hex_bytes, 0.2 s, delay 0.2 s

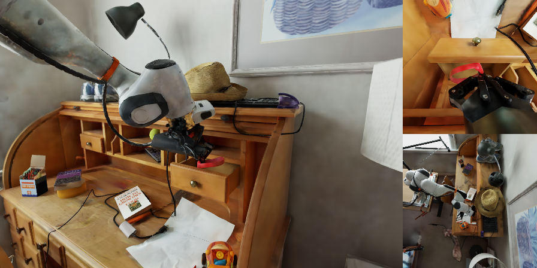R 0 221 635, 27 84 47, -85 -1 52, 5. Camera 464, 0 20 98, 100 0 0

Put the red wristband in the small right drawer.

83B7FF8607F881F7FBFFF
